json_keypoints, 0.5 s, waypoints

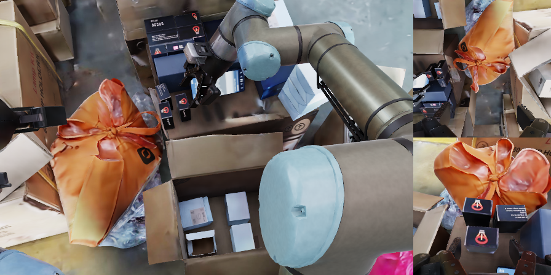R 592 42 426, -15 52 -84, 96 29 0, 66. L 383 291 724, 48 0 -88, -4 100 -2, 88. Camera 119 32 1200, 41 -3 -91, -8 -100 0
{"right": {"points": [610.4, -20.6, 527.4, 550.7, 29.1, 426.4, 633.0, 54.0, 426.6]}, "left": {"points": [325.5, 291.0, 829.1, 380.8, 344.9, 722.7, 385.4, 237.4, 725.1]}}

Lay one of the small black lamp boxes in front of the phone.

{"right": {"points": [610.0, -20.7, 526.3, 550.3, 29.4, 425.4, 632.9, 54.0, 425.5]}, "left": {"points": [316.0, 302.1, 833.0, 375.7, 354.1, 728.1, 374.7, 246.7, 729.2]}}
